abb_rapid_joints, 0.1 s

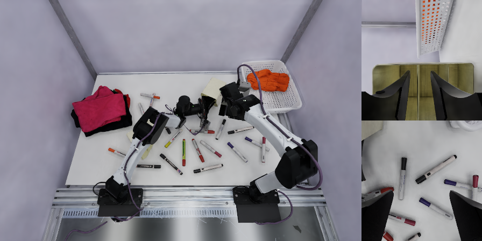R joints 25 86 74 -52 31 34, 333 -226 183, 57 -29 -76, -33 -94 11, 84. L joints -36 149 92 54 44 91, 473 -149 94, 18 -98 -1, -2 1 -100, 31. Camera -160 16 970, 51 1 -86, 0 -100 -2
T_ROB_R: MoveAbsJ [24.6,85.8,74.0,-51.5,30.9,34.2], vmax, fine, tool0;
T_ROB_R: g_MoveTo 84.0;
T_ROB_L: MoveAbsJ [-35.6,148.7,92.2,54.2,44.1,90.7], vmax, fine, tool0;
T_ROB_L: g_MoveTo 30.6;

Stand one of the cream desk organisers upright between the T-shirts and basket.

T_ROB_L: MoveAbsJ [-35.6,148.5,92.1,54.5,44.2,90.6], vmax, fine, tool0;
T_ROB_L: g_MoveTo 29.5;
